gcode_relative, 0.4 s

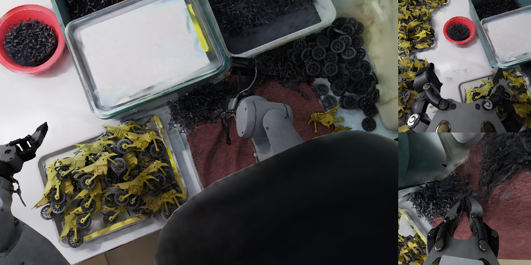R 367 -144 25, 42 0 -91, -38 -91 -17, 10. L 457 348 211, 80 -22 -56, -27 -96 -1, 121. Camera 194 29 944, 14 -6 -99, -37 -93 0

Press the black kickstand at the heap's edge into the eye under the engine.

T1 G91 G1 X-1.4 Y0.0 Z0.2 A0.1 B0.0 C-0.1 S0.0
